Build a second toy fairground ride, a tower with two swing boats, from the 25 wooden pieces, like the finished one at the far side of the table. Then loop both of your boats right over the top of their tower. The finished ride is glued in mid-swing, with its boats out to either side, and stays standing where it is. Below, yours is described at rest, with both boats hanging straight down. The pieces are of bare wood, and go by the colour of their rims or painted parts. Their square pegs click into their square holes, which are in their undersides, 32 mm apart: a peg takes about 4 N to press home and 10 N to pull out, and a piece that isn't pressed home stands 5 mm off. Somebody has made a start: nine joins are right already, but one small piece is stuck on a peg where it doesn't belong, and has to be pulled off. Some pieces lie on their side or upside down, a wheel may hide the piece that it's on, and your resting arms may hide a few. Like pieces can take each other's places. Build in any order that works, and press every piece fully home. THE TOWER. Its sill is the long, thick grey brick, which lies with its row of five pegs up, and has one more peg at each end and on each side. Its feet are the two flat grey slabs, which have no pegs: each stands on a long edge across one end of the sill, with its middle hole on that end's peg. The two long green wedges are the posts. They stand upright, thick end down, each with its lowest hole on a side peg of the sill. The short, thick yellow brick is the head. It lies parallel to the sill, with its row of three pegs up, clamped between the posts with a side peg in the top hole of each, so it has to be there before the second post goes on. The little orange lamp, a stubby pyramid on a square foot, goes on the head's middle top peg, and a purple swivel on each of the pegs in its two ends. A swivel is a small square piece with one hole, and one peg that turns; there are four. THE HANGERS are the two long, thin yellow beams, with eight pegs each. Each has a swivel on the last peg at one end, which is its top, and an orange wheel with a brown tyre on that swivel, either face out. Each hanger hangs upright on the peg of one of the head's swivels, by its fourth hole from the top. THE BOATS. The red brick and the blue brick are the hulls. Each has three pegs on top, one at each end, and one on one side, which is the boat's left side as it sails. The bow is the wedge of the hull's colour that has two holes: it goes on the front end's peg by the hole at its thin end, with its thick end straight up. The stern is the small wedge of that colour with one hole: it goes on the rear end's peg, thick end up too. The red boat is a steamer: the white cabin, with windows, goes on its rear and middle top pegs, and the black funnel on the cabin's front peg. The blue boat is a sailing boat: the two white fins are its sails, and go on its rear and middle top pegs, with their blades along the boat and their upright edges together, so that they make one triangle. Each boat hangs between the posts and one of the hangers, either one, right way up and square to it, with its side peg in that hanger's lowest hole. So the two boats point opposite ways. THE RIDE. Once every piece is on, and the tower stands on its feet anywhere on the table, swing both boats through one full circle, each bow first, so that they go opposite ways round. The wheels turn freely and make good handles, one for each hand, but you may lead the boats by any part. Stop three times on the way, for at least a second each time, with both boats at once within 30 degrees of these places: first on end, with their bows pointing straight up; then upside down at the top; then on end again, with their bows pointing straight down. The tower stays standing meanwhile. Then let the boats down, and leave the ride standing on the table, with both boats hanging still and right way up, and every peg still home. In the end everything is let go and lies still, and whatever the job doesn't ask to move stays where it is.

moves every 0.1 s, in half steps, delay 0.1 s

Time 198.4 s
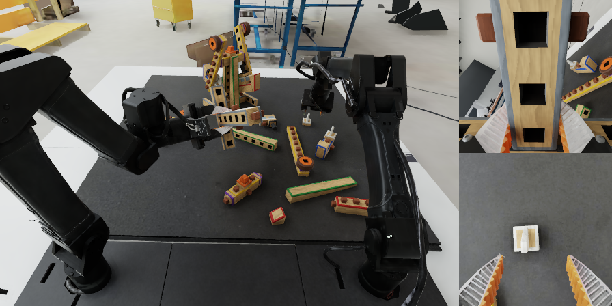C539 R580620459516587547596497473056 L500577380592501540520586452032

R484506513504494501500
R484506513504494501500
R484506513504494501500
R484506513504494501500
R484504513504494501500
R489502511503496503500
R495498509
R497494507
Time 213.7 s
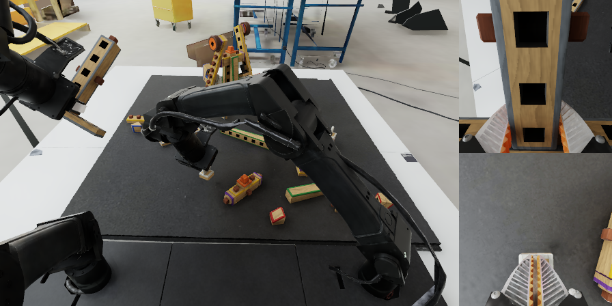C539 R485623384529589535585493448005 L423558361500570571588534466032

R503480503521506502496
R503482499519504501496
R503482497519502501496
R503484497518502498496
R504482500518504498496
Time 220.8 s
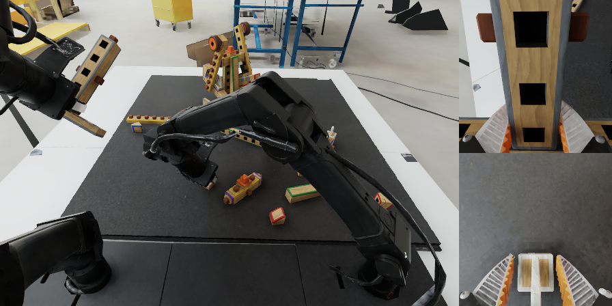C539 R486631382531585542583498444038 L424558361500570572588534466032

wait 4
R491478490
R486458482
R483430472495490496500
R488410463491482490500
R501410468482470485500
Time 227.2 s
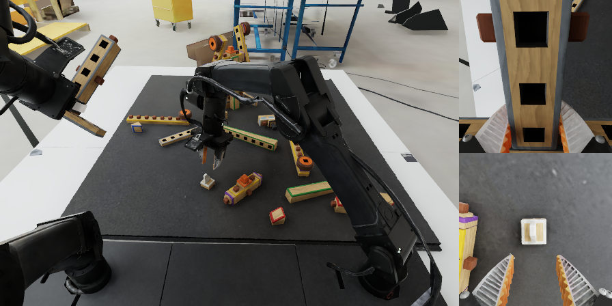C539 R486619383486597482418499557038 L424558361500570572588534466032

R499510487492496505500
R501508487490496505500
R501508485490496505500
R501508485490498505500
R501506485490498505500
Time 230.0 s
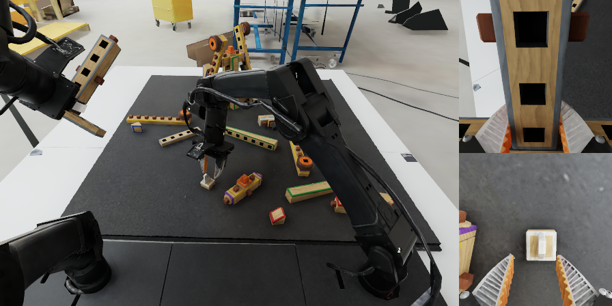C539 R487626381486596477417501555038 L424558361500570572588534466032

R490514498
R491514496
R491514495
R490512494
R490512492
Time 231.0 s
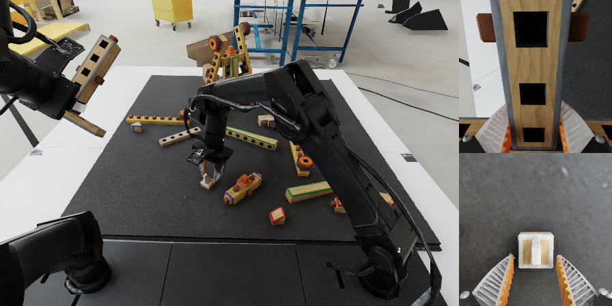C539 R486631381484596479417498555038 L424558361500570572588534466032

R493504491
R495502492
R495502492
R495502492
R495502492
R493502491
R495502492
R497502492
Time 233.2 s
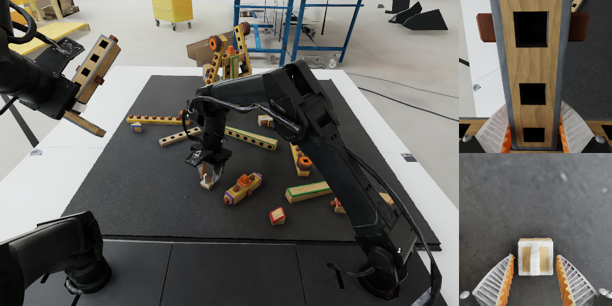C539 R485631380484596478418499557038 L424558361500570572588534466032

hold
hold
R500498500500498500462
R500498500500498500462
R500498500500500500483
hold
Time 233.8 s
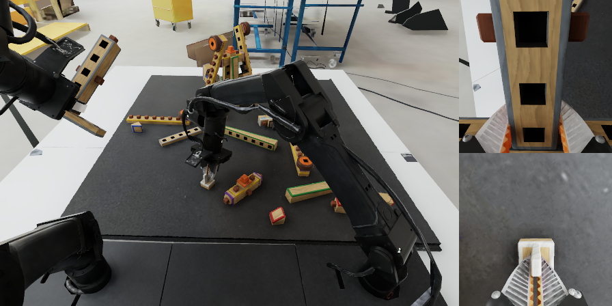C539 R485631380484596478418499557005 L424558361500570572588534466032

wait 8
R499474502
R499452502
R508422512501510498496
R523404518500522496496
R541408527501536492496
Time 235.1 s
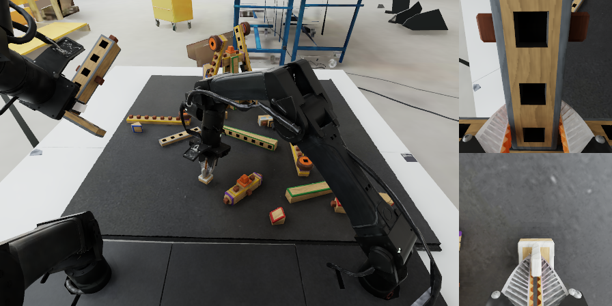C539 R484626381483596479418498558005 L424558361500570572588534466032

R554416533502546490496
R564422544504554491496
R565420553510558491496
R563420554512558492496
R563424554514558491496
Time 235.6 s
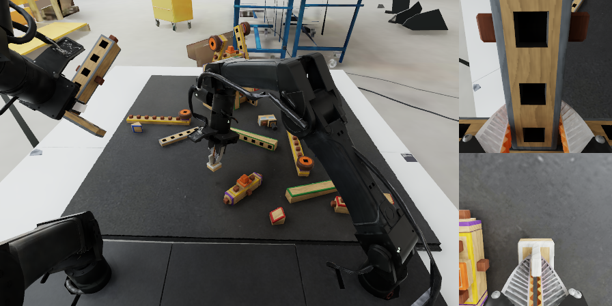C539 R491618387482597481437504578005 L424558361500570572588534466032

R566432551512558490496
R568438552512558490496
R571440549512558490496
R572440547513558488496
R573444543513558488496
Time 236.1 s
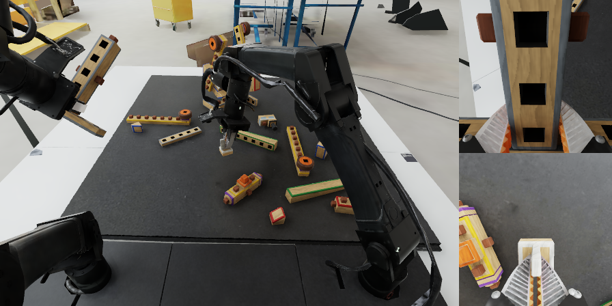C539 R499611395481598489468504595005 L424558361500570572588534466032

R577446540513558488496
R577450538512560490496
R579450541512560490496
R578452543514560491496
R575456544514560491496
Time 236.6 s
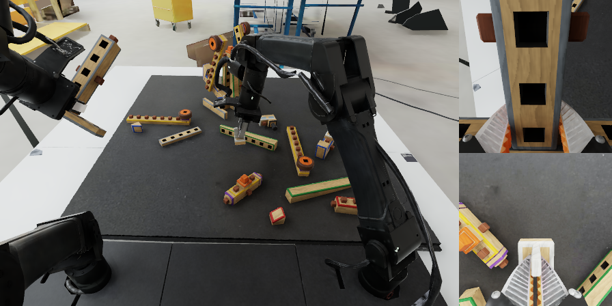C539 R509606402482598496502505600005 L424558361500570572588534466032

R577458540514558491496
R576458542516558491496
R577460540516560493496
R577462545518560492496
R576464547520560493496
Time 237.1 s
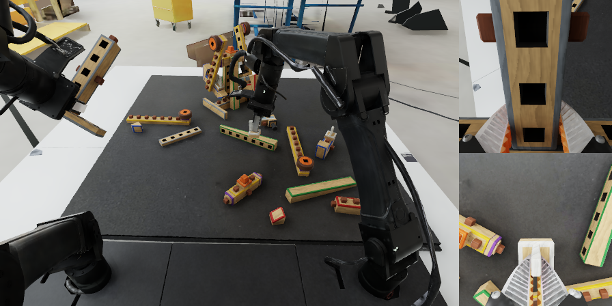C539 R521604407486599500536505593005 L424558361500570572588534466032

R575464546520560493496
R575466544522560493496
R576466547522560493496
R579468545522560493496
R578470547522560493496
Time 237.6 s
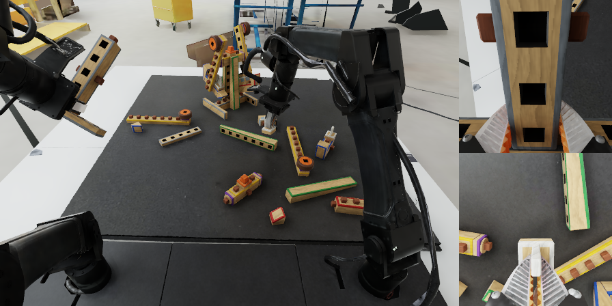C539 R532604411490599505566503575005 L424558361500570572588534466032

R580474544523560492496
R580474544523560492496
R580474542523560492496
R580474542524560492496
R584476539523560492496
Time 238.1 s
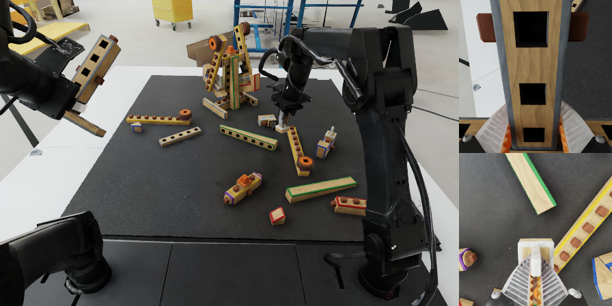C539 R543605416494600508588501548005 L424558361500570572588534466032

R584478539523560490496
R584478539525560490496
R585480535525560490496
R583478534525558490496
R581476535525556490496
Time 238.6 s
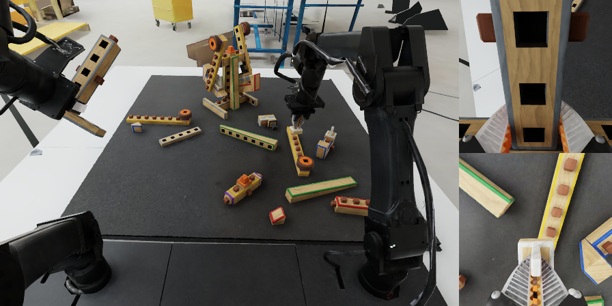C539 R555609418499599510599499515005 L424558361500570572588534466032

R577476534525552490496
R577476529524550488496
R575476527524548488496
R575474527524548488496
R576474525524548488496
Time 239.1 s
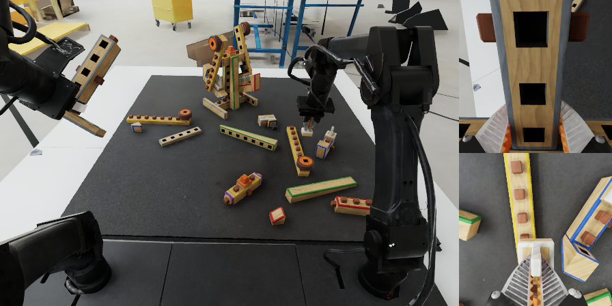C539 R565612420503599512599498486005 L424558361500570572588534466032

R577472523524548488496
R580474520524550488496
R580474520525550486496
R569472520525540486496
R559476520523532485496
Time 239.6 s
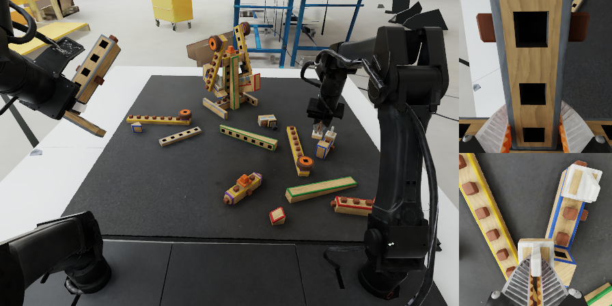C539 R574615420507599512592498460005 L424558361500570572588534466032

R550480521522524487496
R548482521520520486496
R549486519520518486496
R549490517518518486496
R549496517517516485496
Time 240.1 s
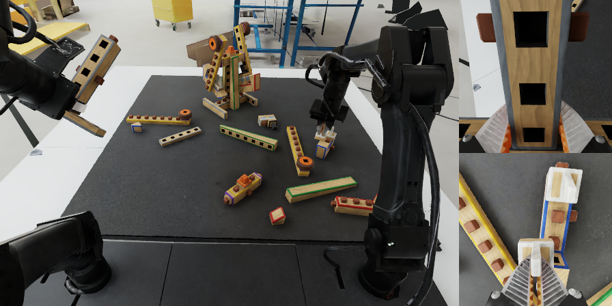C539 R577616420508599514587500450005 L424558361500570572588534466032

R552500516515516484496
R547498516515516484496
R543494517514512486496
R539490515512510485496
R537488514512508485496
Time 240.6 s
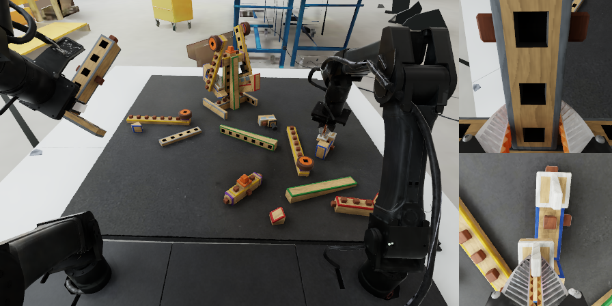C539 R579618421510598515584500446005 L424558361500570572588534466032

R535488514510508485496
R535488514510506485496
R536488512510506485496
R535488514510506485496
R534488511510506485496
R534488513510506485496
R534488513509506487496
R534488513509506487496
R534488513509506487496
R534488513509506487496
R534488513511506487496
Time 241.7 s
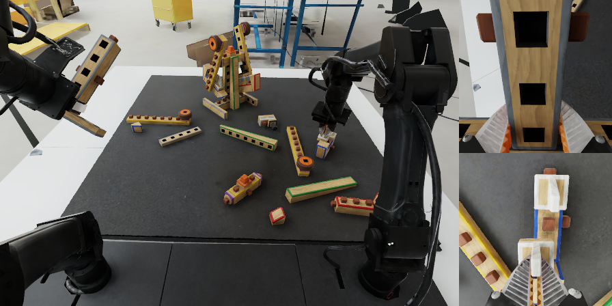C539 R580618421510598516583500445005 L424558361500570572588534466032

R530488511509504487496
R523488507508504490496
R517486506507502492496
R513486505507502494496
R513486505507502494496
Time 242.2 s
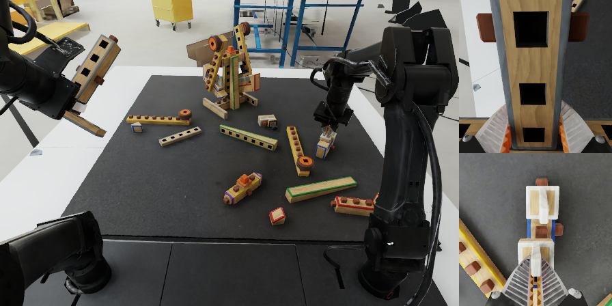C539 R582618422513598517582499443005 L424558361500570572588534466032

R513486505505502493496
R513486505505502493496
R513486505505502493496
R513486505507502494496
R513486505507502494496
R511488504506500496496
R510488502504500495496
R510488502504500495496
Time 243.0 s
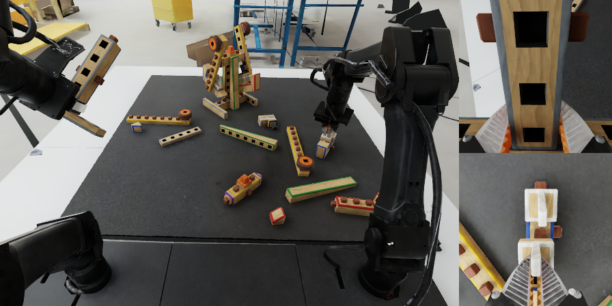C539 R583618422514597518582498443005 L424558361500570572588534466032

R508488501504500495496
R507486503504500495496
R507488503
R507488503
R507488503
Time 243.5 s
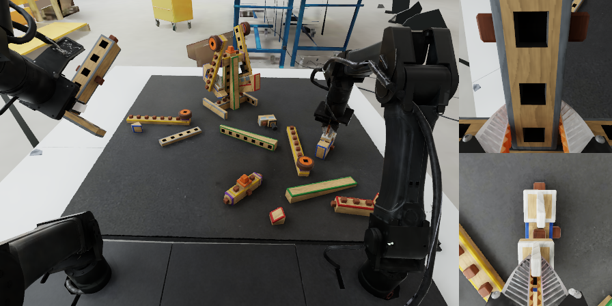C539 R583618422515597518582498443005 L424558361500570572588534466032

R506488502
R506486502
R506488502
R506488502
R506488502
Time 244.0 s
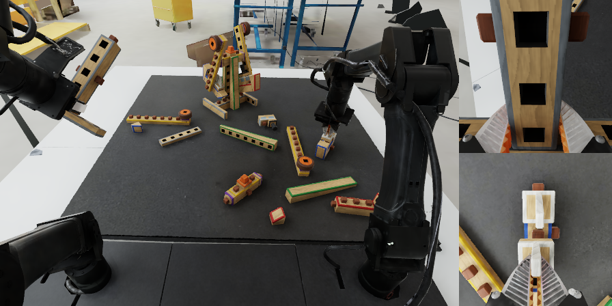C539 R583618422516597518582497443005 L424558361500570572588534466032

R504488501
R504488501
R504488501
R503488503
R503488503
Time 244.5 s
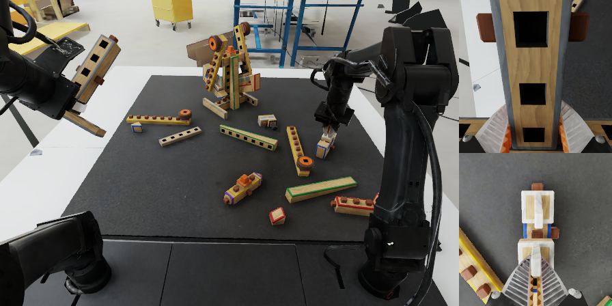C539 R584618422516597518582497443005 L424558361500570572588534466032

R503488503
R502488501
R502488501
R502490501
R501494503
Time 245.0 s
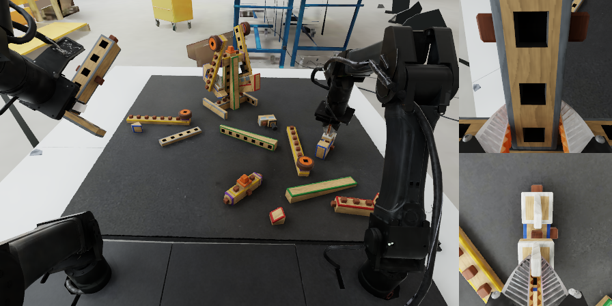C539 R584617422516597519582497443005 L424558361500570572588534466032

R502496501
R502496501
R506500507
R509504510503500499496
R512508513504502500496
R511510515
R508518512
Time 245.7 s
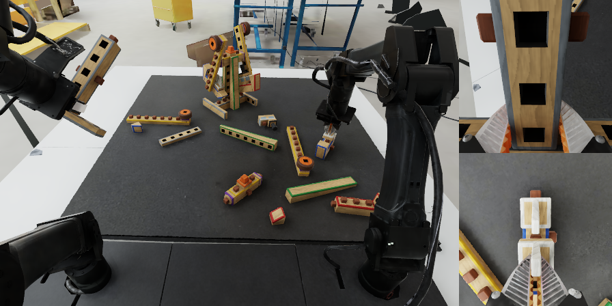C539 R585617423517596520581498442005 L424558361500570572588534466032

R503524508
R500528504
R499530502
R500528500
R500526500
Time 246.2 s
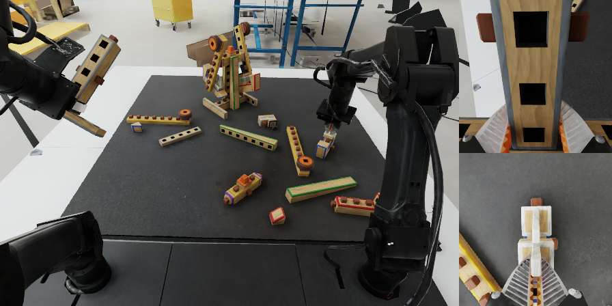C539 R586617424517596523581499442005 L424558361500570572588534466032

R501526498
R499526497
R499526497
R499526497
R499526497
R499526497
R501524498
R499516497
R501506498
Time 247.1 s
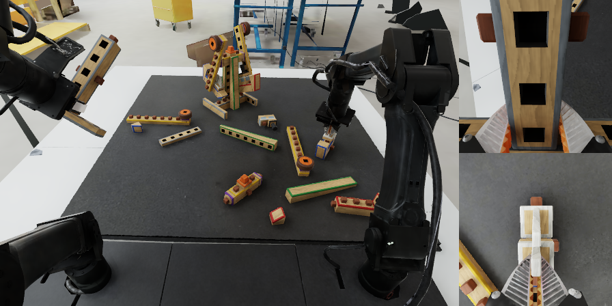C539 R586620424517596521581499442005 L424558361500570572588534466032

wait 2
R498508493496498499496
R498514489494498500496
R497518486493498502496
R498516489494498500496
R497520486491498501496
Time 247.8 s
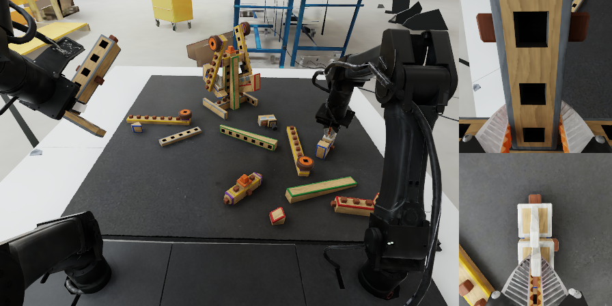C539 R586621424517596521581498442005 L424558361500570572588534466032

R496524481490498503496
R495526479489498502496
R493524478489498502496
R495522481489498502496
R495522481489498502496
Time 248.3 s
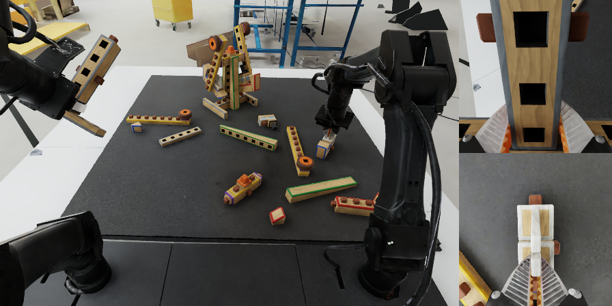C539 R586622424517596520581498442005 L424558361500570572588534466032

R495520481490498503496
R495520481489498502496
R495520481489498502496
R495520481489498502496
R495520481489498502496
R495520481489498502496
R495520481490498503496
R495516481490498503496
R495514481490498503496
R495512481490500503496
R495514481490500503496
R495512481490500503496
R495512481490500503496
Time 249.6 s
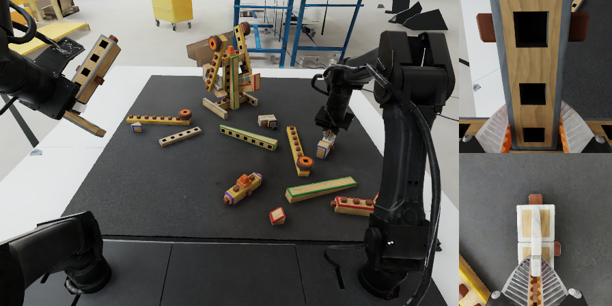C539 R586623424517597519581497442005 L424558361500570572588534466032

R494510483492500503496
R494510483492500503496
R490514481492498503496
R484516479492496505496
R481518478491494507496
R480522475491494507496
R476524474490492509496
R474526473490492509496
R477526472490492509496
R477524472490494509496
R476524474488494508496
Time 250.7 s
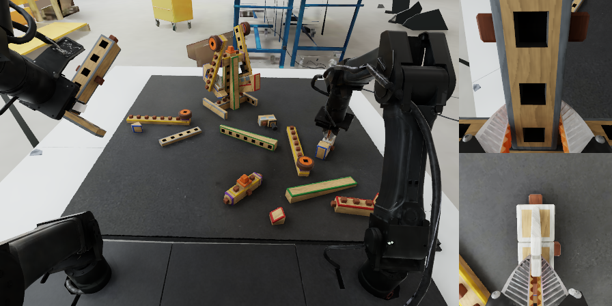C539 R586623424517596520582497442005 L424558361500570572588534466032

R476524474488494508496
R476524474488494510496
R476524474488494510496
R476524474488494508496
R476524474488494510496
R482514480491496507496
R488504487494496504496
R494494493497498503496
R500484500500500500496
R498484499
R497486501
R496486500
R496484500
R496486500
R498486499
R498486499
R497486501
R496486500
R496486500
R496484500
R496486500
R497486501
R498486499
R498486499
R496486500
R496484500
R496484500
R497486501
R497486501
R497484501
R496486500
R496486500
R496484500
R498486499
R497484501
R497482501
R496480500
R496480500
R496480500
R496480500
R497480501
R499480504
R497482507
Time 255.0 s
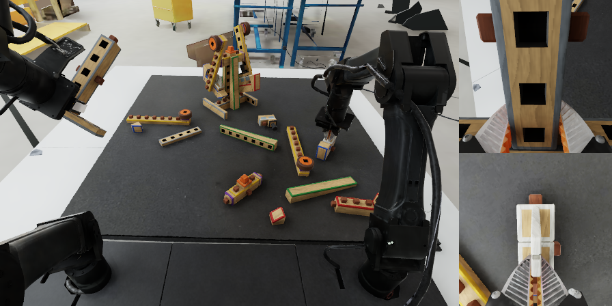C539 R586623422517597518582496443005 L424558361500570572588534466032

R498482510
R499482513506500500496
R498482512506500500496
R499482513506500500496
R499484513506500500496
R499482513506500500496
R499482515508500501496
R499482515508500501496
R499484515508500501496
R499484515508500501496
R497484514508500501496
R499482515508500501496
R499484515508500501496
R499484515508500501496
R497484514508500501496
R497484514508500501496
R499482515508500501496
R499482515508500501496
R499484515508500501496
R499484515508500501496
R499482515508500501496
R499480515508500501496
R499478515508500501496
R499478515508500501496
R499478515508500501496
R497478514508500501496
R497478514508500501496
R499478515508500501496
R499478515508500501496
R499478515508500501496
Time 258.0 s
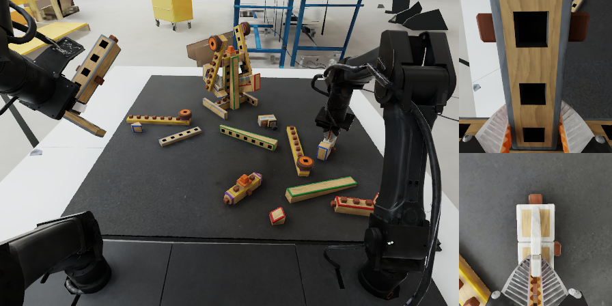C539 R586623422517597517582495443005 L424558361500570572588534466032

R498478516508500501496
R498478516508500501496
R498480516508500501496
R499482515508500501496
R498484512506500500496
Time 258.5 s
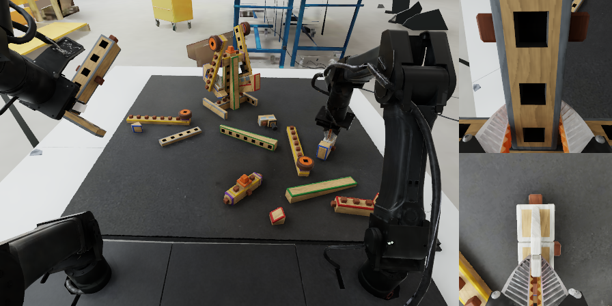C539 R586622422517597517582496443005 L424558361500570572588534466032

R498484512506500500496
R498484512506500500496
R498486510506500500496
R498488510506500502496
R499488508
R499488508
R499488508
R497488507
R497488507
R496488509
R497488507
R499488508
R499490508
R497490507
R497496507
R497502507
R498508506
R498514506
R498516506
R497516503
R497516503
R497516503
R499516504
R499516504
R497512503
